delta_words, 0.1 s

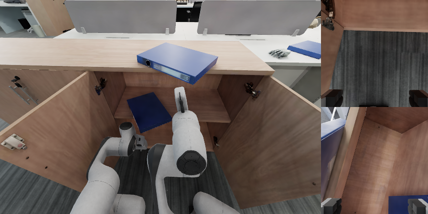R 94 368 376, 8 24 97, 25 94 -26, 78. L -192 834 393, 0 100 -2, 100 0 -3, 78. Camera 1168, 0 71 70, 100 0 0

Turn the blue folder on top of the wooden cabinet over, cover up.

R left 28 up 57 away 18 tipaway 9 cw 9 tipleft 7
